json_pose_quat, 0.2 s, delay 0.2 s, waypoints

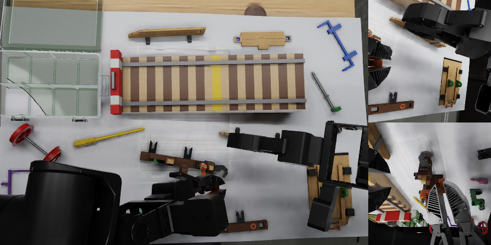R 299 -161 85, 13 76 -64, 11 63 77, 21. L 209 -121 85, 12 -71 -70, -99 -17 0, 10. Camera 295 -1 699, 7 -10 -99, -1 -100 9
{"right": {"position": [0.299, -0.161, 0.085], "rotation": [0.038, 0.078, 0.902, 0.423], "gripper": 0.021}, "left": {"position": [0.209, -0.121, 0.085], "rotation": [0.251, 0.704, -0.594, 0.298], "gripper": 0.010}}

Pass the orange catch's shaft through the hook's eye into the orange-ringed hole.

{"right": {"position": [0.300, -0.162, 0.085], "gripper": 0.022}, "left": {"position": [0.209, -0.121, 0.079], "rotation": [0.249, 0.706, -0.595, 0.292], "gripper": 0.000}}
